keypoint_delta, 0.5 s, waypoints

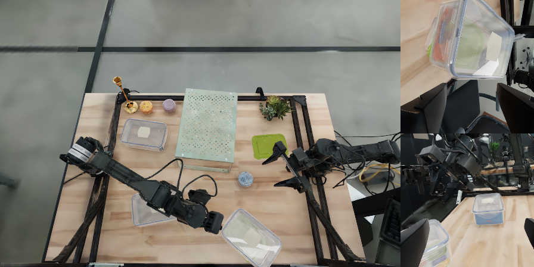R 240 823 228, -94 -3 -35, -35 16 92, 81. L 39 860 59, 69 68 -26, 63 -74 -24, 46. Camera 1037, -1 91 42, 100 1 0

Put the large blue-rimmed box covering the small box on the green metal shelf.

L535563490504496499498503500
